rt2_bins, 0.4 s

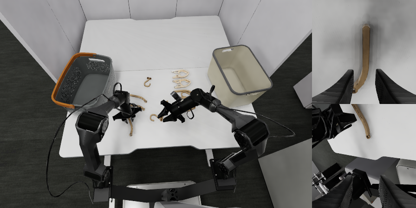R 237 -10 196, -11 74 -67, -35 -66 -67, 33. L 294 176 55, -15 -3 -99, 31 -95 -2, 28. Camera -117 46 993, 48 -3 -88, -6 -100 0

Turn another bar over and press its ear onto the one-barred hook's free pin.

0 123 130 138 136 164 95 169 128 128 128 128 128 128 183
